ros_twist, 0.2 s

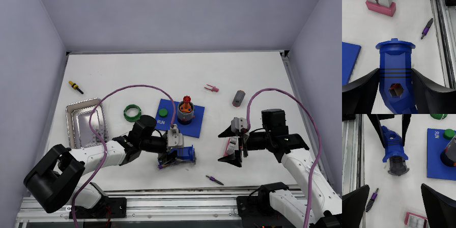R 169 -138 166, 11 93 -35, 99 -12 0, 85. L 178 2 97, 0 -92 -39, -100 1 -1, 51. Camera -155 47 969, 50 -1 -87, -1 -100 1

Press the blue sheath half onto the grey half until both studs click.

right_twist: {linear: {x: 0.000, y: 0.000, z: 0.000}, angular: {x: 0.00, y: 0.00, z: 0.00}}
right_gripper: {position: 0.086}
left_twist: {linear: {x: 0.001, y: -0.003, z: -0.026}, angular: {x: -0.01, y: -0.02, z: 0.01}}
left_gripper: {position: 0.010}
